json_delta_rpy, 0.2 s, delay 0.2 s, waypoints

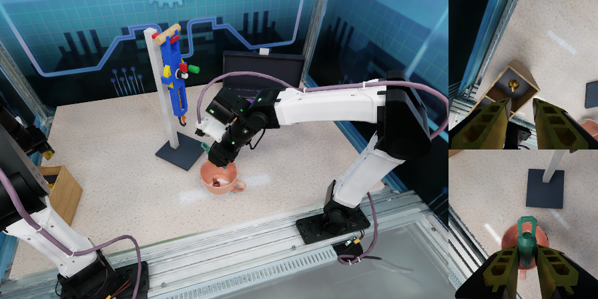R 227 -27 140, 30 37 -88, 77 -64 0, 23. L 304 429 179, 16 2 -99, 49 -87 6, 33. Camera -225 73 694, 64 -17 -75, -26 -96 0

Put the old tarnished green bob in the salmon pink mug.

{"right": {"position": {"x": 0.6, "y": 0.5, "z": -0.6}, "rotation": {"roll": 0.5, "pitch": -0.6, "yaw": 0.1}, "grip": 0.00}, "left": {"position": {"x": -18.5, "y": 11.6, "z": -5.0}, "rotation": {"roll": -0.8, "pitch": 8.4, "yaw": 3.1}, "grip": 0.36}}
